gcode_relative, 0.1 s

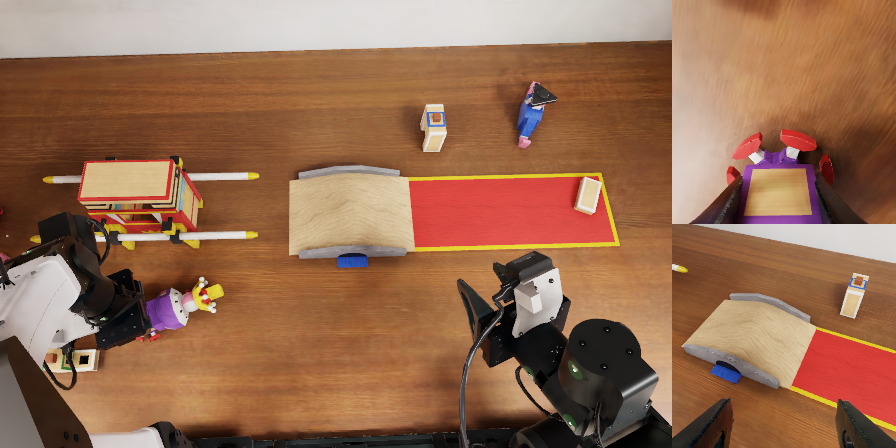R 211 -158 215, 83 35 -43, 39 -92 0, 51. L 206 332 33, -6 -7 -100, 93 35 -8, 31. Camera 66 30 793, 36 -1 -93, -3 -100 0

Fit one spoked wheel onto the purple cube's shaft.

T1 G91 G1 X0.0 Y0.0 Z0.0 A0.0 B0.0 C0.0 S51.0
T2 G91 G1 X4.9 Y-13.6 Z18.8 A0.3 B0.1 C-3.0 S0.0
